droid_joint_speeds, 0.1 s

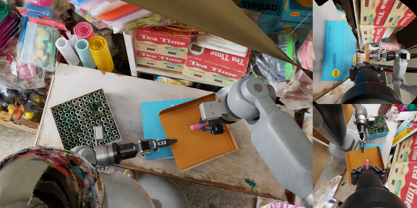R joints -35 28 -17 110 -12 -15 -76, 307 -212 173, -9 26 -96, 94 34 0, 15. L joints 72 -71 11 -79 -80 23 36, 253 -140 131, 38 -93 -1, 0 -1 100, 2. Camera 80 -115 1334, 23 4 -97, 18 -98 0

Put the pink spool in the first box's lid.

[0.25, -0.02, -0.39, -0.06, 0.07, -0.06, 0.20, 0.89, 0.00, 0.00, 0.00, 0.00, 0.00, 0.00, 0.00, 1.00]
